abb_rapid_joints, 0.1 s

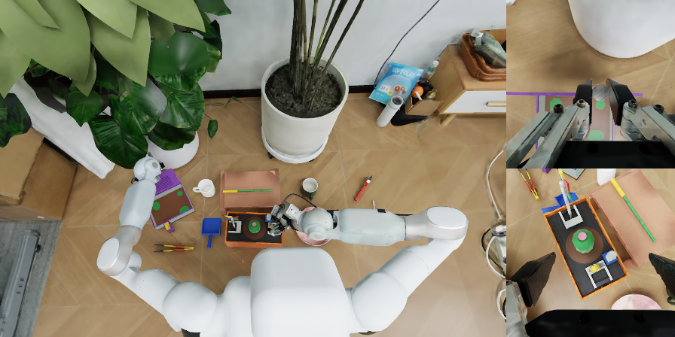R joints 15 35 -74 132 86 -37 26, 339 -9 354, 31 49 -82, 85 -52 1, 100. L joints 9 -36 27 -62 -106 41 -39, 636 527 262, 43 20 -88, 43 -90 1, 16. Camera 44 59 1506, 41 0 -91, -5 -100 -2
T_ROB_R: MoveAbsJ [15.4,34.7,-73.9,132.2,85.7,-37.1,26.3], vmax, fine, tool0;
T_ROB_R: g_MoveTo 99.8;
T_ROB_L: MoveAbsJ [9.4,-35.8,26.5,-61.7,-105.8,41.4,-39.4], vmax, fine, tool0;
T_ROB_L: g_MoveTo 16.1;

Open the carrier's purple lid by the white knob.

T_ROB_L: MoveAbsJ [5.0,-36.6,33.1,-57.8,-107.5,41.6,-37.5], vmax, fine, tool0;
T_ROB_L: g_MoveTo 9.3;
